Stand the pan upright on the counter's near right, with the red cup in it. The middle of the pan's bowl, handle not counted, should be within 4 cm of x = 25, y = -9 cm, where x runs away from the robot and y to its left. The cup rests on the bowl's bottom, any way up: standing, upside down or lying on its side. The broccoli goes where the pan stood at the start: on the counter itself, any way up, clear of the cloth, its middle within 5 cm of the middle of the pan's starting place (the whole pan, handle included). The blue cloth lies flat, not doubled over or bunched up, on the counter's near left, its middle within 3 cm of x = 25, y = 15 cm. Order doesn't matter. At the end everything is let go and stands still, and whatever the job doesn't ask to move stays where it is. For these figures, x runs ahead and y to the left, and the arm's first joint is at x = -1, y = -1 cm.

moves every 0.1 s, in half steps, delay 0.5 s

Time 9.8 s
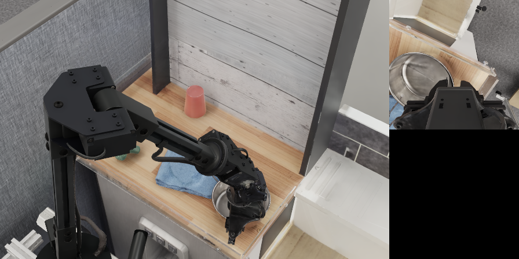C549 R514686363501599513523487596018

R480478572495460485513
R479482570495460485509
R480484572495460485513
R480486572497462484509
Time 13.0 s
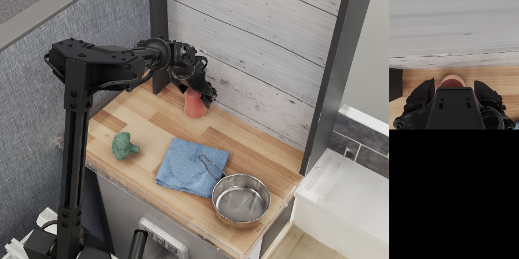C549 R501683431526591532423499564055

R494500503
hold
hold
hold
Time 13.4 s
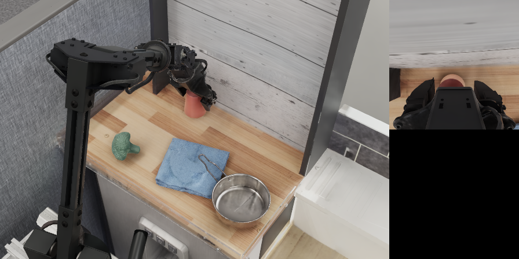C549 R501685431526591532423500564055

R500498502500498500460
R500500500500500502460
R498500500500500502460
R500500500500500500464
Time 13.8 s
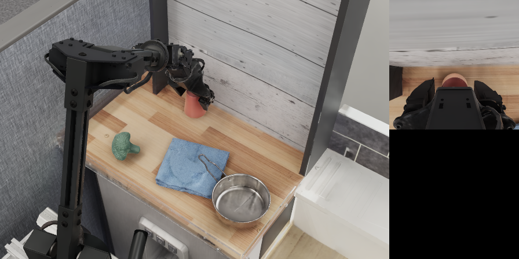C549 R500685431526591532422500563055

R500500500500500500464
R500500500500500500464
R500482500
R500466500
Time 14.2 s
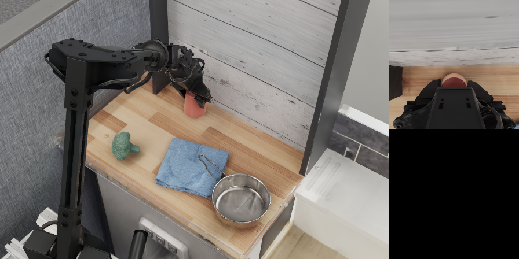C549 R500685431526591532422500563037

R500456500
R500444502
R501462504
R500482502
R498494500
R498494500
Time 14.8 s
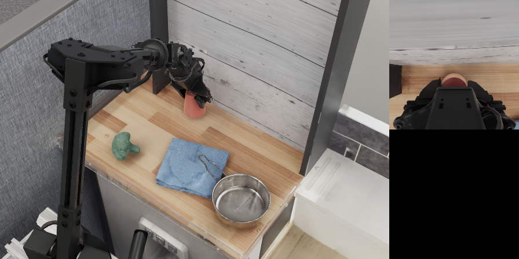C549 R500683430526592530423501563037

R500494500
R500496498
R498496500
R500496500
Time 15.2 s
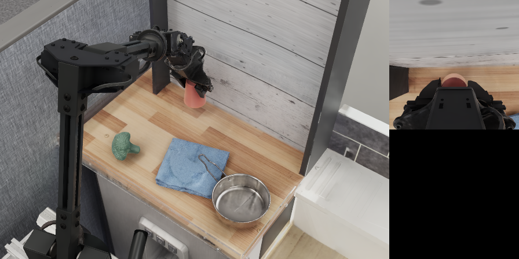C549 R500678431526591531423501563037

hold
hold
hold
R508490476
R515480455
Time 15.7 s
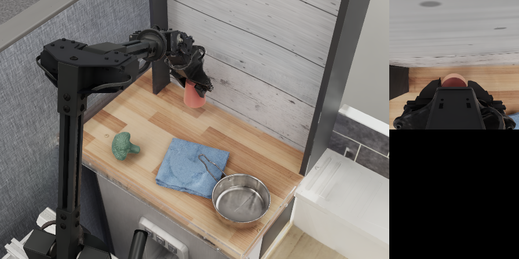C549 R500677431526591531423501563037

R524472439
R527476433
R536474427
R527482453
R525486455
R526486441
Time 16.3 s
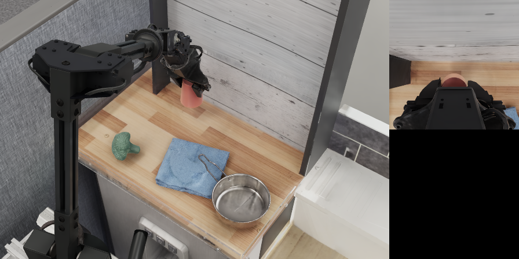C549 R499674427525591532420501560037

R532480428
R528484449502506500490
R524492449
R525494435
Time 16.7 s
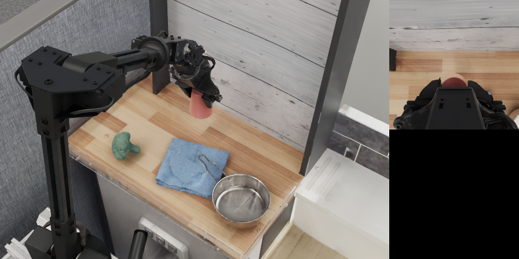C549 R503670416525592531420501561037

R533492421500506500490
R526494447502508500490
R524500447502508500490
R525506433
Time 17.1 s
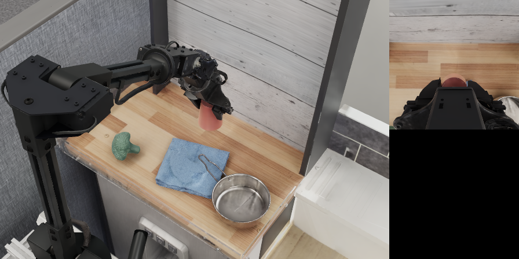C549 R507666406525591532420501560037

R531506420500506500490
R525504443500508500490
R520520450500508502490
R519540446
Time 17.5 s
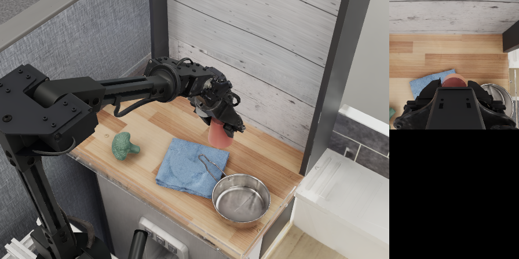C549 R511665395525591533420500560037

R524546437498508500490
R519530454498510500490
R510536474498506502490
R506542487
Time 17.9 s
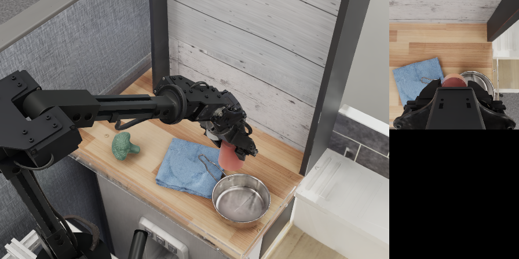C549 R514666384525591533420500560037

R502546486498506502490
R502540486498506502490
R504532487
R504524487
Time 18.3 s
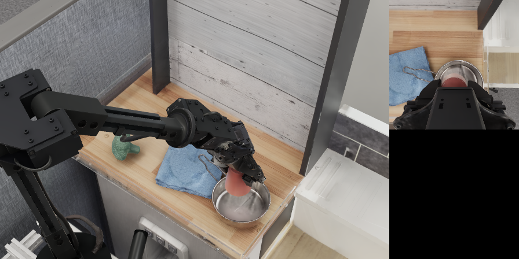C549 R517671376526591533420501560037

R502520489
R502522489
R502522489
R503522491
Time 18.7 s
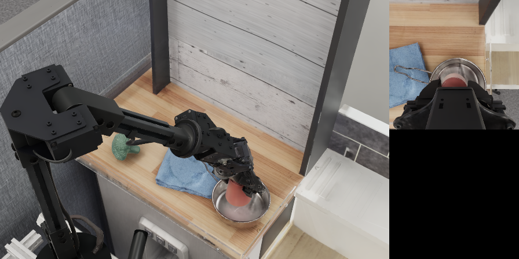C549 R518678376525591533420500560037

R503520491
R500514490498504500514
R502508489498504500513
R502508489498504500511
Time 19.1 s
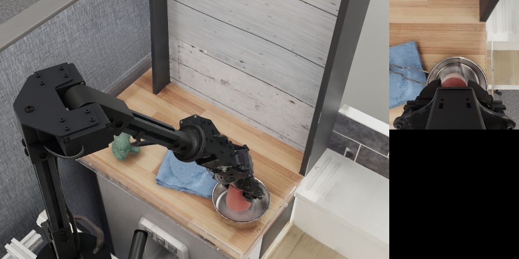C549 R518681376525591533420500560037

R503506491
R503506491
R502506489
R503504493
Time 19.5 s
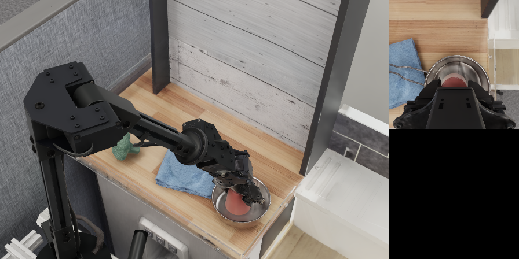C549 R518683376525591533420500561043

R501502496
hold
hold
hold
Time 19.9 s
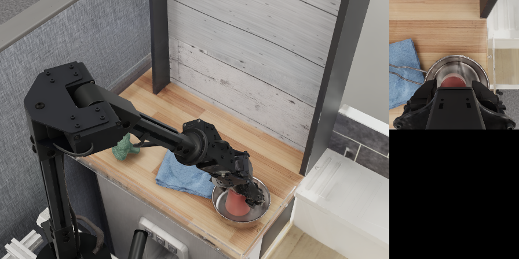C549 R518684375526591533421500561048

hold
R500478500
R500454500
R491424508
R482402515
R465420530498488498500
R448448541492478503500
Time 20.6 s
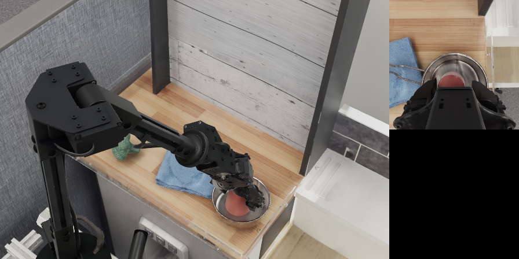C549 R518684374526591532421501562048

R444468542491478506500
R444480542490478504506
R436488543487474506506
R438492541487474506500
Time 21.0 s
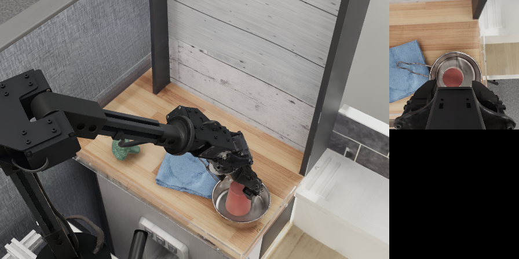C549 R516671373525592530423500564048

R438494541487474504500
R436498541487474504500
R440500539487474504500
R437504537485476505500
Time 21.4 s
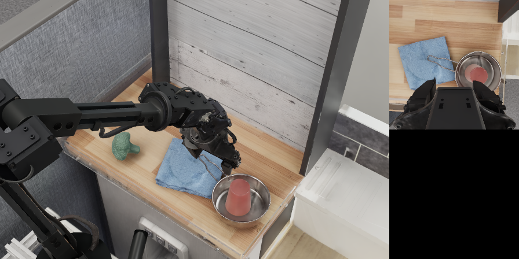C549 R505667380516595526416499555052

R434506540483476505500
R438506539485474505500
R439512537485474505500
R437518535482476503500
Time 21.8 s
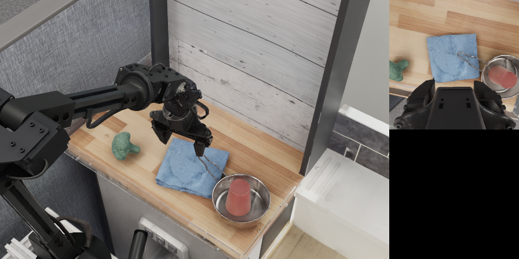C549 R494666388509598520409500542054

R440518530484478503500
R446532529488482502500
R454546526494490499500
R459550521496492499500
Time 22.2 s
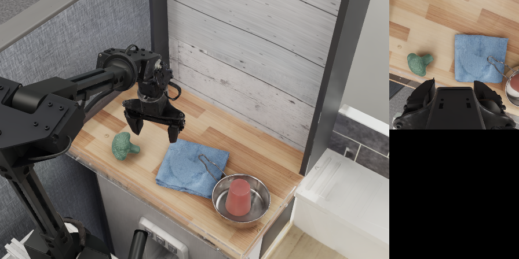C549 R482667395503599511404500528054

R472530513496492499500
R487526506
R493530505
R492532503
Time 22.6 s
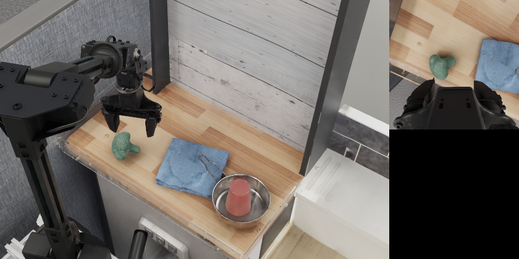C549 R473673401500600502402499518054

R492528501
R492522499
R492514501
R492514499
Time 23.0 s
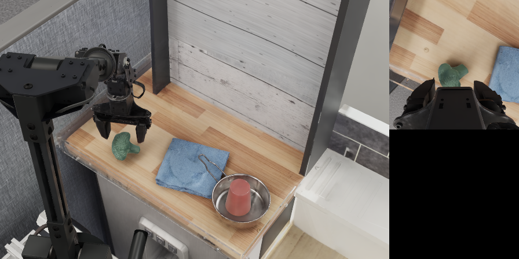C549 R469680403500600500401500516054

R494514501
R494516499
R494516499
R494510499
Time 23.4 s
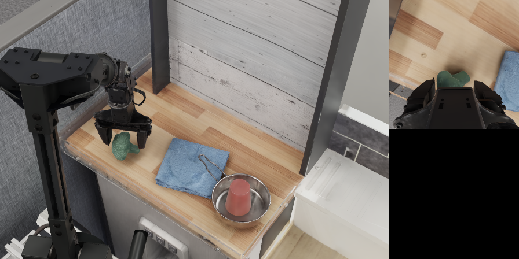C549 R469685404500600501401500516054

R494504501
R494502501
R494500501
R494500501
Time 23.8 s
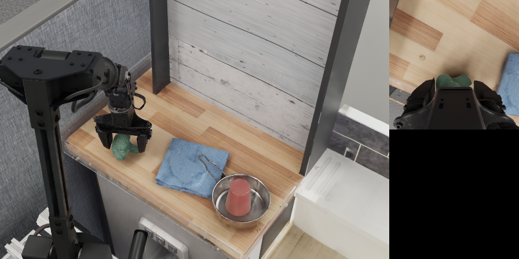C549 R469688404500600501401500516054

R494500501
R496500501
hold
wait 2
R498500500500500500460
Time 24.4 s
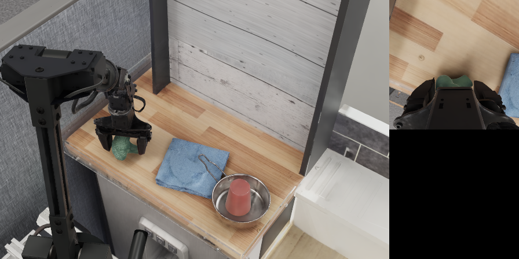C549 R468689404500600500401500516054

R500500500500500500460
R500500500500500500460
R502502500500500500464
R502502500500500500465
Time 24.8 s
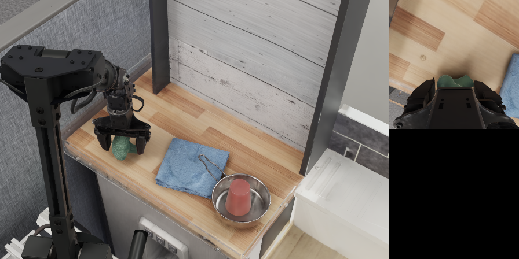C549 R468689404500600500401500515054

R500502498500500500465
R500486498
R502468500
R500456500500500500466
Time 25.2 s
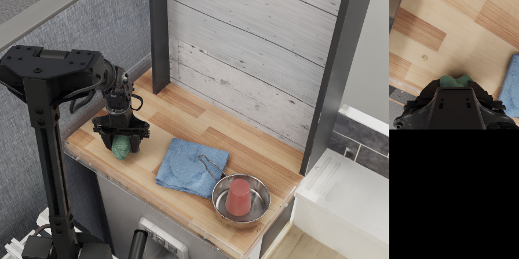C549 R468688404501600501401500515036

R500446502500500500469
R501460506504500499470
R503478506506500499470
R503490504
R501490504
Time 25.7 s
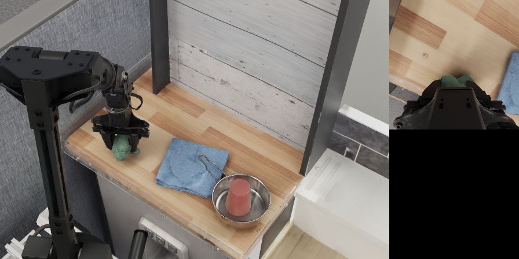C549 R467687403500600499401500515032

R503490504
R502490502
R500492502
R500494502
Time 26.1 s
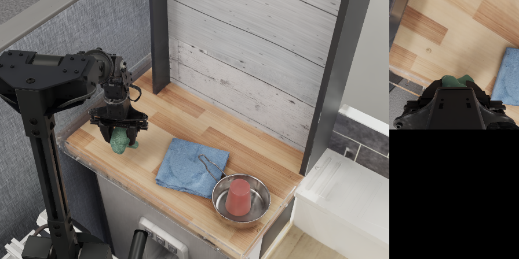C549 R467682403500600499401500515031

hold
hold
hold
R521500505500510500490
R542498511500518500490
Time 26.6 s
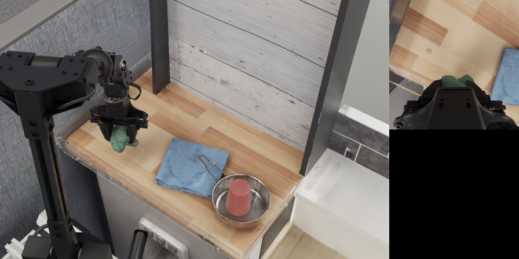C549 R467681403500600500401500514031

R560498516500526500490
R575504514498534500490
R558506506498526500490
R560506508498524500490
R567504511498528502490
R558504508498526502490
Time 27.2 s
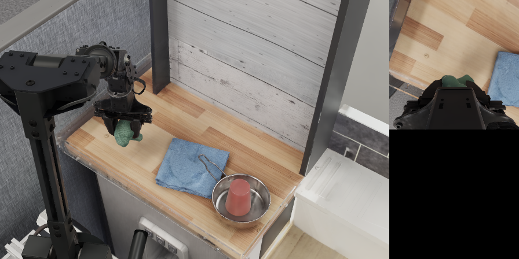C549 R471679406500600502402500519031

R560506506498528502490
R567506511498530500490
R556506509498524500490
R558514506498518502490
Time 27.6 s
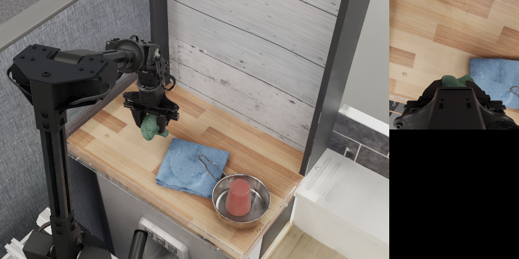C549 R483679409501600502407500536031

R560516508498516502490
R560518508498514502490
R535514500498510502490
R520522501
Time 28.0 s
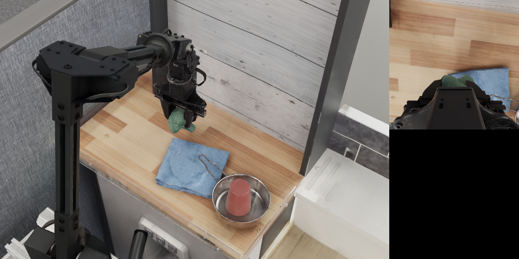C549 R495678411501600501415500552031

R518528501
R518530501
R518526499
R516522501
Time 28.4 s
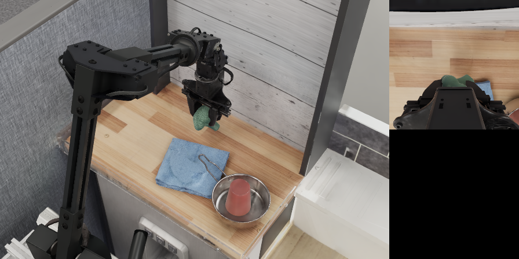C549 R505680414501600501420500560031

R512514502
R506516499
R506518499
R504522499
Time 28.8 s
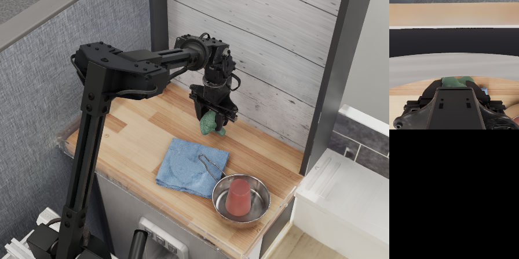C549 R508684414500600499421500562031

R504522497
R503516495500500500526
R502510498500500500526
R504508499500500500521
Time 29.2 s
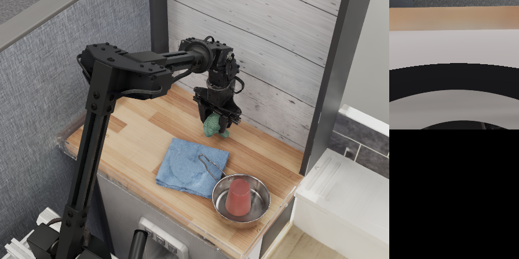C549 R509686414500600500422500562031

R504510497
R501510496
R501508496
R504504499
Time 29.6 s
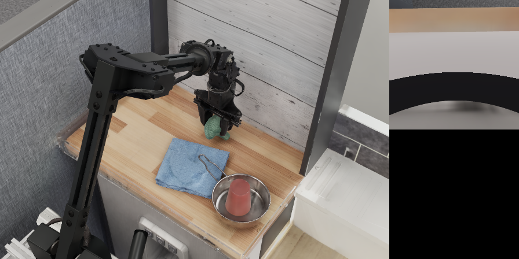C549 R509687415500600500422500562043

R502504500
hold
hold
hold
